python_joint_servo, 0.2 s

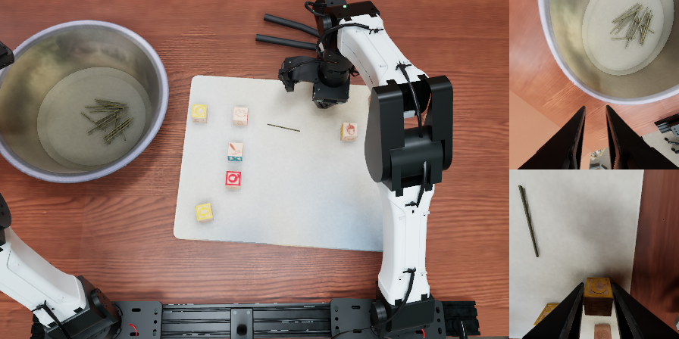R joints 11 137 110 -65 0 -73, 445 -168 24, -3 -1 -100, 99 -13 -3, 36. L joints 29 113 111 -81 0 69, 348 443 195, 9 5 -99, -64 -77 -10, 27. Camera 16 -7 856, 31 -1 -95, -1 -100 1
right.servo_j([0.201, 2.393, 1.923, -1.129, -0.003, -1.266])
right.gripper.move(0.036)
left.servo_j([0.509, 1.976, 1.937, -1.421, -0.003, 1.202])
left.gripper.move(0.027)

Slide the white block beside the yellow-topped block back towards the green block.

right.servo_j([0.199, 2.392, 1.930, -1.129, -0.005, -1.268])
right.gripper.move(0.031)
